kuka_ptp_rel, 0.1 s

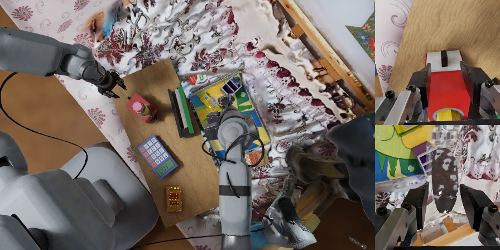R joints 35 61 -74 80 -9 18 -53, 625 -19 303, 34 32 -88, 22 89 40, 38. L joints 102 37 -33 -118 120 -15 -25, 340 267 198, 7 -30 -95, 98 21 0, 34. Camera 438 -45 1390, 2 5 -100, 78 -63 -1

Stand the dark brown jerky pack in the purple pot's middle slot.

R: PTP_REL {A1 0.25, A2 0.61, A3 -1.19, A4 -0.14, A5 -3.84, A6 0.95, A7 1.06}
R: GRIP(0.0)
